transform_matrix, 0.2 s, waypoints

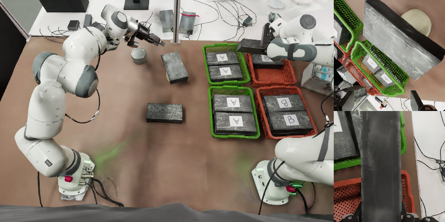R 706 -534 241, 48 3 -87, 87 -10 48, 49. L 678 93 261, -2 -78 -62, 63 47 -62, 80. Camera -171 12 1095, 44 3 -90, 4 -100 -1
right matrix: 0.076 0.872 0.484 0.706 0.994 -0.102 0.027 -0.534 0.073 0.479 -0.875 0.241; gripper: 0.049
left matrix: -0.778 0.628 -0.022 0.678 0.402 0.472 -0.785 0.093 -0.482 -0.619 -0.619 0.261; gripper: 0.080

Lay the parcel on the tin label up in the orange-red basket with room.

right matrix: 0.062 0.888 0.457 0.697 0.996 -0.087 0.036 -0.565 0.071 0.452 -0.889 0.239; gripper: 0.009
left matrix: -0.864 0.502 -0.036 0.678 0.306 0.468 -0.829 0.108 -0.400 -0.727 -0.558 0.254
